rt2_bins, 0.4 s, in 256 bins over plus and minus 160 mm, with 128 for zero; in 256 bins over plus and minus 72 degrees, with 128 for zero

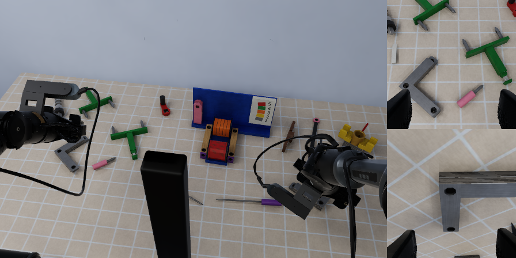R 301 -278 69, 41 -28 -87, 58 82 0, 64. L 288 297 203, 71 1 -70, 2 -100 0, 63. Camera -191 -49 766, 67 10 -74, 15 -99 0

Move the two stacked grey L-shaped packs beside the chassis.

0 128 128 128 128 128 128 92 128 128 128 128 128 128 93
